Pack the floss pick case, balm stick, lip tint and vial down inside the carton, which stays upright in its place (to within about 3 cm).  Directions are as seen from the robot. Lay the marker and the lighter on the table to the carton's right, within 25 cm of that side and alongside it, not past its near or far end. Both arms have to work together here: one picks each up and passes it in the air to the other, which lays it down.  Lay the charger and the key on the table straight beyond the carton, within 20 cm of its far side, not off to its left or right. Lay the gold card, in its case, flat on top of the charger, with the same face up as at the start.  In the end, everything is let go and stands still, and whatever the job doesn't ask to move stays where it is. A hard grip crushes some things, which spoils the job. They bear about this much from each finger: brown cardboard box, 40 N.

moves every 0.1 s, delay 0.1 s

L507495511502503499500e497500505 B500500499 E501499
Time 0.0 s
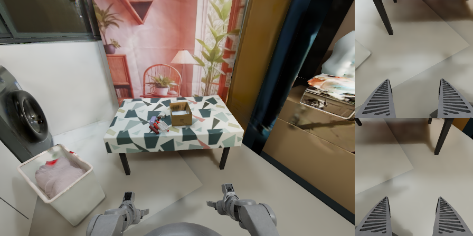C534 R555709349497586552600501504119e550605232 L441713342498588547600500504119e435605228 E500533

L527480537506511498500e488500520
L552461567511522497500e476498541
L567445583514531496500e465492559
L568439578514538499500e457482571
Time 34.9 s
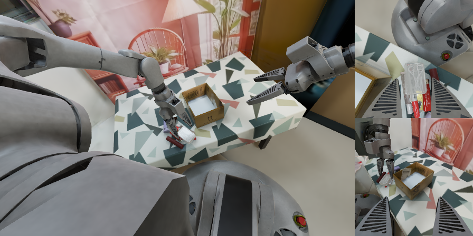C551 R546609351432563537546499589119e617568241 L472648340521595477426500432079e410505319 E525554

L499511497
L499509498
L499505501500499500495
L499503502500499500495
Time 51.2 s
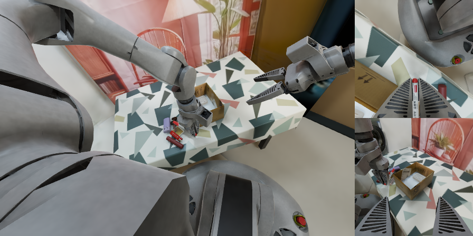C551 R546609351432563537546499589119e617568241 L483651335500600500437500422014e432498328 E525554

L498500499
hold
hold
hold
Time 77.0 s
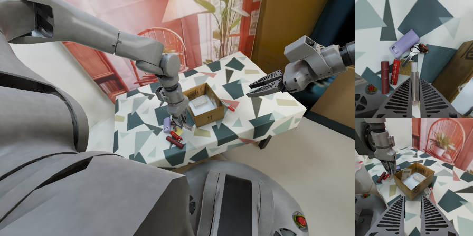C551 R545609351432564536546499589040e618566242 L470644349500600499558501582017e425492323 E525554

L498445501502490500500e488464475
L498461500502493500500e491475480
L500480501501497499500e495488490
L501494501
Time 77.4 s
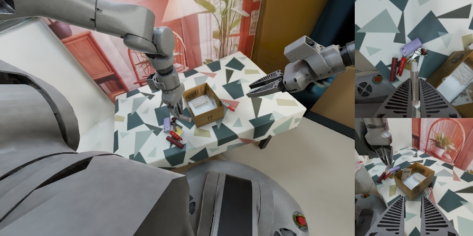C551 R545609351432564536546499589040e618566242 L469627349499600501548500588017e421481315 E525554

L502499499
L502499499
hold
hold
L502498504500499500500e505499501
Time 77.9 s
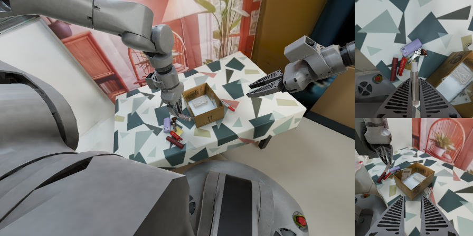C551 R545609351432564536546499589040e618566242 L469627349499600501548500588017e422480315 E525554

L505496516501495502500e515497505
L512493530503490503500e528496510
L518493536503486503500e539497513
L530493535502486502500e546499514
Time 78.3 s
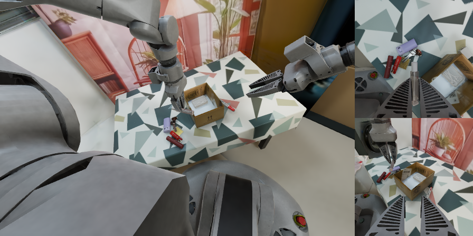C551 R545609351432564536546499589040e618566242 L473624356498600502539499592017e428479317 E525554

L541495527501487501500e549502514
L546498516500488500500e546506511
L542501506499491499500e537507508
L527503502499495500500e524506505
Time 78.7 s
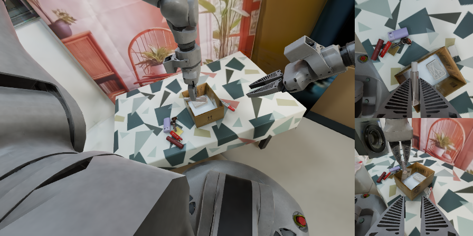C551 R545609351432564536546499589040e618566242 L491620365499600502521498598017e445479322 E525554

L510503501e511503502
L500502500
L498501500
hold
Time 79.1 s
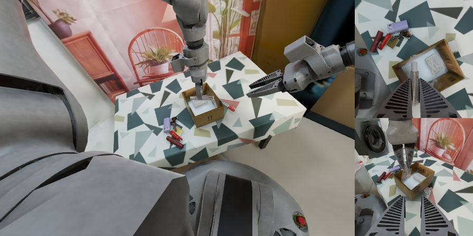C551 R545609351432564536546499589040e618566242 L496621366499600501519499598017e450481323 E525554

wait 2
L500506503500496500500e502504502
L503521509500488498500e509515508
L503540517499480498500e518529515
L499554521499475499500e524541518
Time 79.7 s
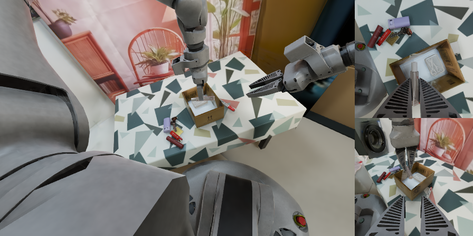C551 R545609351432564536546499589040e618566242 L497626368501600501507499600017e452484325 E525554

L495560519499473501500e526546517
L492554514499477502500e522543513
L493537507499485502500e515530507
L496517502500494501500e506513503
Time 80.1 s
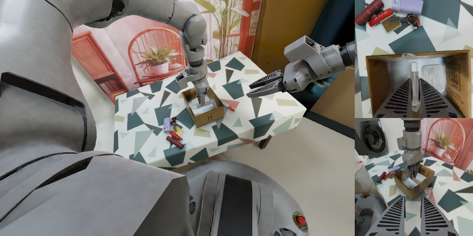C551 R545609351432564536546499589040e618566242 L496646375501600500474500596017e460499331 E525554

L498505500
hold
hold
hold
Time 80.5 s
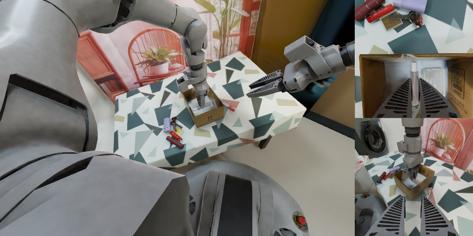C551 R545609351432564536546499589040e618566242 L496648376500600500471500596017e462502332 E525554

L499504500
L499507500
L500508500
L500508502
L500507502
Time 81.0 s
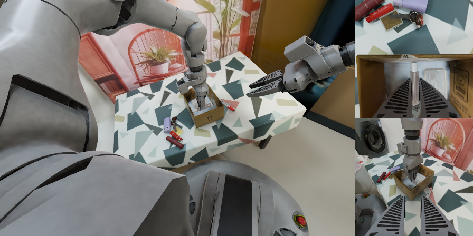C551 R545609351432564536546499589040e618566242 L495650375500600500470500596017e462503332 E525554

L501504501
L501502502500500500514
L501501502500500500508
hold
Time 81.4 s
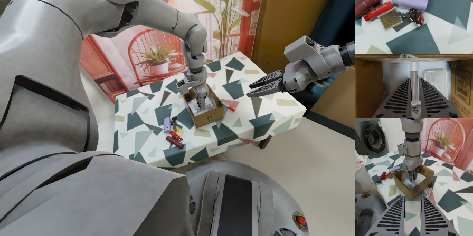C551 R545609351432564536546499589040e618566242 L495652376500600500470500595023e462504332 E525554

hold
hold
hold
L500494501
L500488501
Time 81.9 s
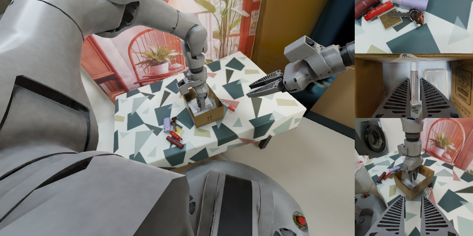C551 R545609351432564536546499589040e618566242 L496652375500600499470501595025e463504332 E525554

L500483501
L498484501
L498491500
L498496500
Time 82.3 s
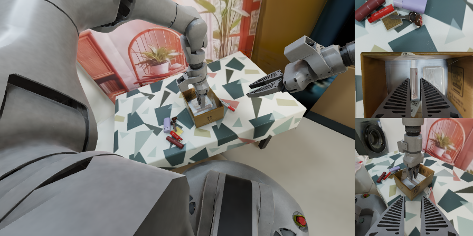C551 R545609351432564536546499589040e618566242 L496647376501600500471500596025e462501332 E525554

L498498499
L498498499
L498499499
L498499499
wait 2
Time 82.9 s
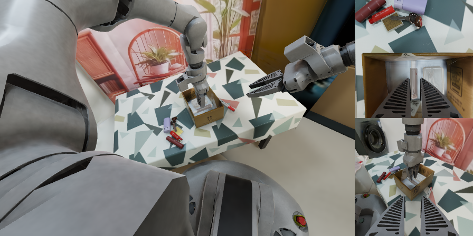C551 R545609351432564536546499589040e618566242 L496647376500600500471500596025e461500331 E525554

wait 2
L496492499501498500500e493493499
L485475496501494499500e479477495
L475455489501489499500e463461489
L472444481501488498500e453455482
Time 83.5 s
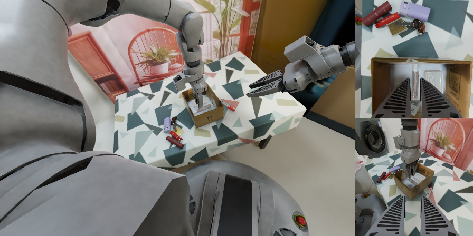C551 R545609351432564536546499589040e618566242 L492641373501600499465501594025e456495330 E525554

L477447475501490498500e453459479
L486462481501494498500e466473483
L495482493e484488491
L498495500
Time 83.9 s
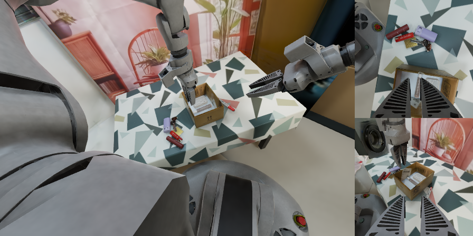C551 R545609351432564536546499589040e618566242 L484625364503600500454501589025e442483324 E525554

hold
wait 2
L497502503500496499500e495502500
L490506509500487496500e482507500
L479513517501475492500e464515499
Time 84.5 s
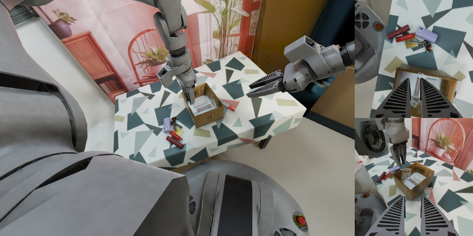C551 R545609351432564536546499589040e618566242 L483624365504600500450502587025e438483323 E525554

L466521521501464490500e449523496
L453527519499457490500e440531491
L441533511497453492500e438536485
L434539497494452495500e442538480
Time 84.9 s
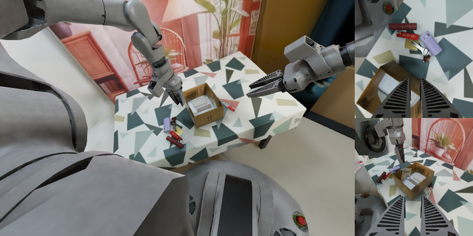C551 R545609351432564536546499589040e618566242 L468633370514599504415510552025e421492320 E525554

L439538485492456497500e451536477
L451533479492465498500e463530479
L469522483494478499500e477520485
L487508496498491499500e491509493
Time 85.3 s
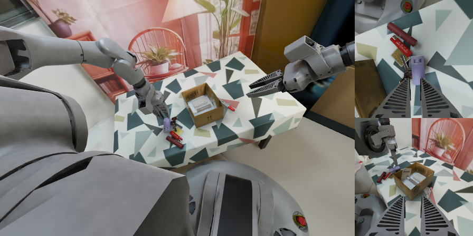C551 R545609351432564536546499589040e618566242 L446647363515599501401515500025e404504313 E525554

L497502502
L499500502
L499500502
L499500502
L499500502
L499500502
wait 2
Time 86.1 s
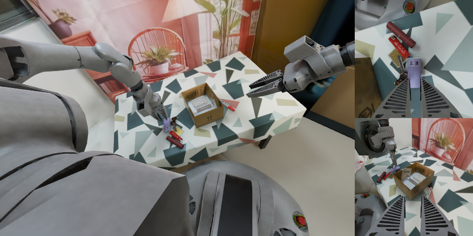C551 R545609351432564536546499589040e618566242 L444648362516599501401516495025e402506311 E525554

hold
hold
L500501500500500500529
L501502500500500500529
L501505500500499501516
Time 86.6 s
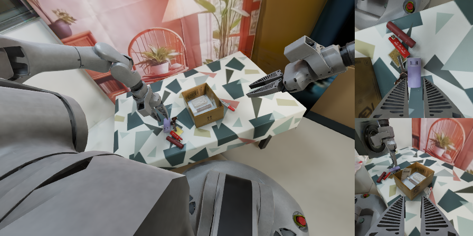C551 R545609351432564536546499589040e618566242 L444648362516599501401516495044e402506311 E525554

L502507501
L503510499
L504512498
L503511499
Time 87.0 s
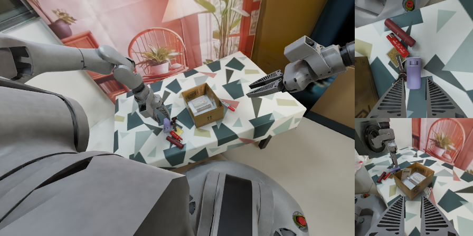C551 R545609351432564536546499589040e618566242 L445651362515599501401515494052e403506313 E525554

L502511500
L502510500
L501507500
L500505500
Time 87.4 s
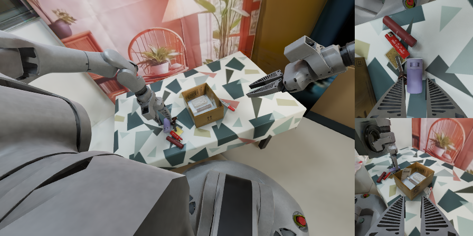C551 R545609351432564536546499589040e618566242 L445655362516599501401516494052e405508315 E525554

L501505501
L501503501501500500495
L501501501501500500495
L501500499500500500490
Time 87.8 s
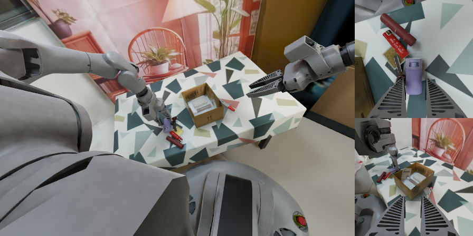C551 R545609351432564536546499589040e618566242 L445657363515599502401515494049e406508316 E525554

L500500500500500500490
L500500500500500500490
L501500500500500500490
L500500500500500500495
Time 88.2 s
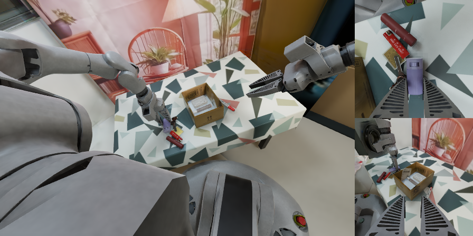C551 R545609351432564536546499589040e618566242 L446657363515599502401516494037e405508316 E525554

L500500500500500500490
L500500499500500500495
L500500500500500500495
L500494500500500500495
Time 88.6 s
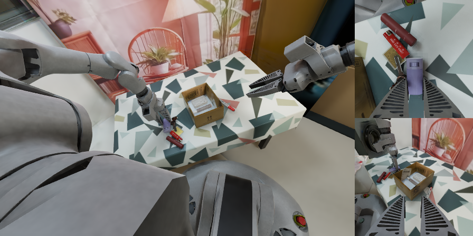C551 R545609351432564536546499589040e618566242 L446657363515599502401516494037e405508315 E525554

L500488500500500500505
L501484498
L502483498
L502486498
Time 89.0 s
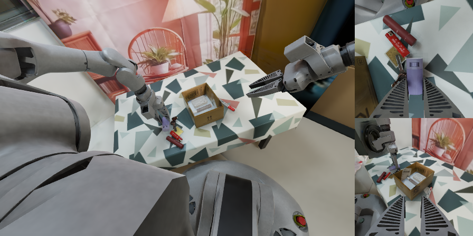C551 R545609351432564536546499589040e618566242 L445653363515599502401515494037e404507314 E525554

L502492498
L501497497
L501500497
L500500497
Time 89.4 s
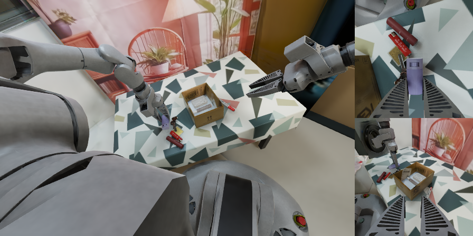C551 R545609351432564536546499589040e618566242 L445650363515599502401515494037e403506313 E525554

L500500497
L501500497
L501500498
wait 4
L508493505501504499500e504495503
L529474517504514498500e515484509
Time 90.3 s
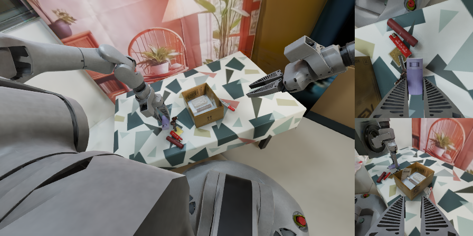C551 R545609351432564536546499589040e618566242 L446650363516599502401516495037e404505313 E525554

L555450529508526497500e529468514
L575431527510535497500e542455516
L581423514508540499500e552448512
L576424497506541502500e557448506
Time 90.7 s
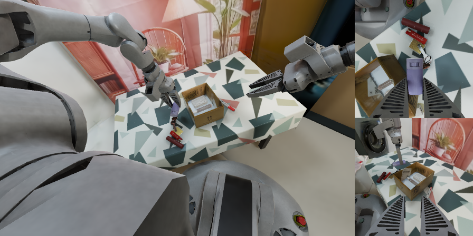C551 R545609351432564536546499589040e618566242 L469630371521598504407519532037e415494318 E525554

L558436484504537505500e555453499
L540451481503529507500e545463494
L523470486502518506500e530477494
L508488494501507503500e514490497
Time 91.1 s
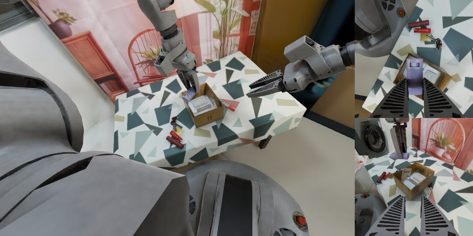C551 R545609351432564536546499589040e618566242 L491607365516599499430512570037e433478319 E525554

L501496500
L501497501
L501498501
hold
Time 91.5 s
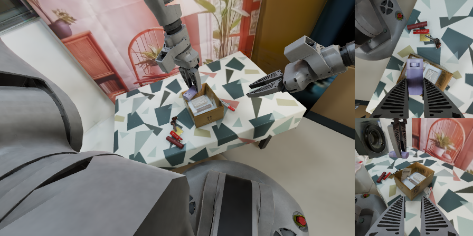C551 R545609351432564536546499589040e618566242 L492606364514599499433511573037e437476319 E525554

L502502502e502502502
L504511508500503500500e509506506
L507524516501506501500e519514513
L512536520501509501500e527522518
L516546517499511501500e533529521
L517553512498514501500e536536521
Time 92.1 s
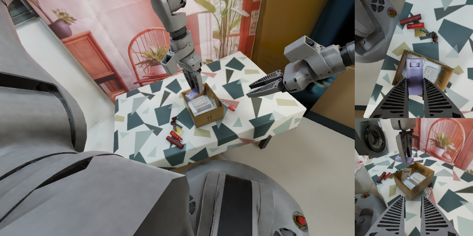C551 R545609351432564536546499589040e618566242 L494615371513599498440509579037e444482323 E525554

L518557503496516502500e537541519
L518558494495517502500e536544516
L515556486493516502500e533543512
L512549481493515502500e528539508
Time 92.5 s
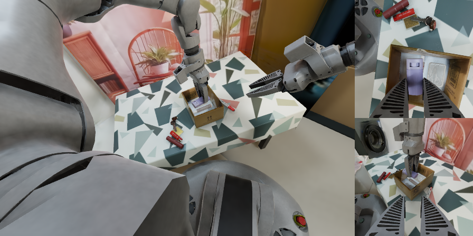C551 R545609351432564536546499589040e618566242 L500635372509599491458512590037e457496330 E525554

L509538482494512501500e521531504
L506524487496507501500e513519502
L503511495499503500500e505509501
L502504499
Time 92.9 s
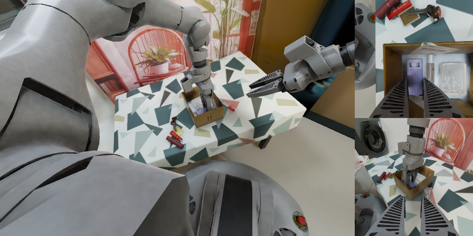C551 R545609351432564536546499589040e618566242 L503648367505598483471518594037e465507332 E525554

hold
hold
hold
hold
L500504501
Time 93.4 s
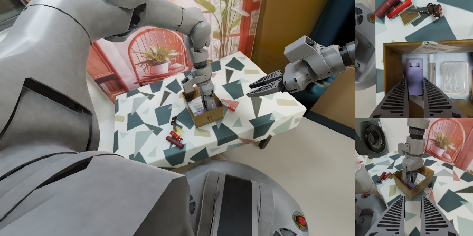C551 R545609351432564536546499589040e618566242 L503648366506598483472518594037e465507333 E525554

L500508501
L500508501
L500507501
L500506500
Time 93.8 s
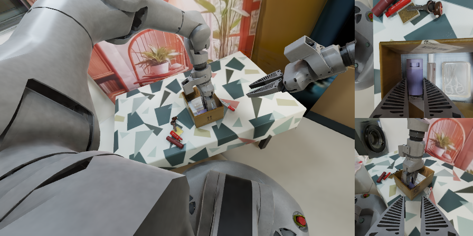C551 R545609351432564536546499589040e618566242 L503650367506598483471518594037e465509333 E525554

L500504500500500500514
L500502501501500500508
hold
hold
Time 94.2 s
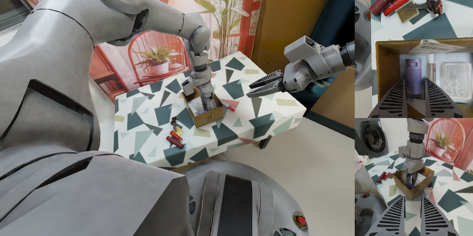C551 R545609351432564536546499589040e618566242 L503652367506598484471517594045e466509333 E525554

hold
hold
L501493500
L501487500
L500484501
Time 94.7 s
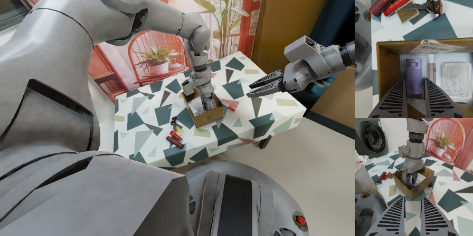C551 R545609351432564536546499589040e618566242 L503651367506598484472517594045e465509333 E525554

L499483500
L499485500
L499491500
L499496499
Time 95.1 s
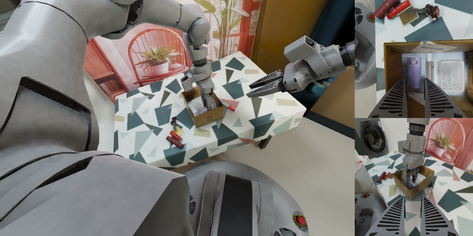C551 R545609351432564536546499589040e618566242 L503646368506599484472517594045e464505332 E525554

L498498498
L498499498
L498499499
L499499499
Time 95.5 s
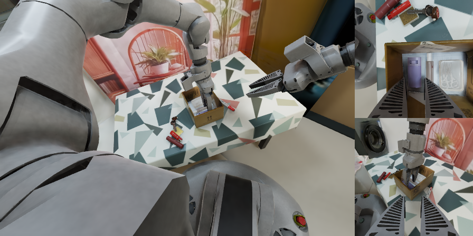C551 R545609351432564536546499589040e618566242 L503645367506599484472517594045e464505332 E525554

hold
hold
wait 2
L496496502500501501500e499497499
L486487504501505501500e491487498
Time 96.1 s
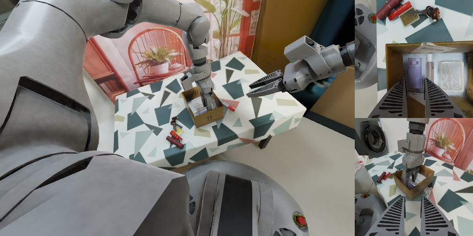C551 R545609351432564536546499589040e618566242 L503645367506598483471518594045e463504332 E525554

L473476507503511501500e479474496
L465467505504515500500e468464492
L463462498503517499500e462460488
L465462489501518498500e460461485
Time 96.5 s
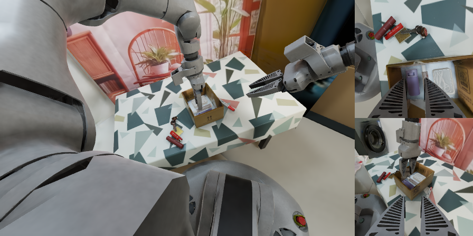C551 R545609351432564536546499589040e618566242 L491636367501599485486515598045e456495330 E525554

L471466483500517498500e462466483
L480473482500514498500e468474484
L489482487500509498500e479484489
L497492494500505499500e490493494
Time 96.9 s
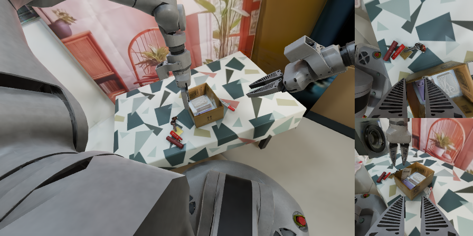C551 R545609351432564536546499589040e618566242 L479625361499599485506515599045e443484325 E525554

L500498499
hold
hold
hold
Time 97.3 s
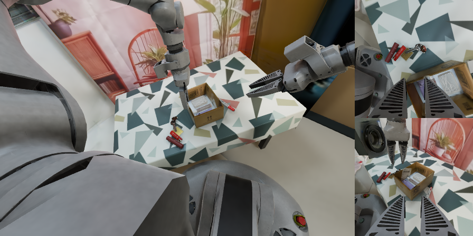C551 R545609351432564536546499589040e618566242 L479623360499599485509515598045e441482323 E525554

L496505496500502500500e497501500
L484517488501508502500e493504501
L470532478502515505500e489508502
L467540465501521505500e486511503
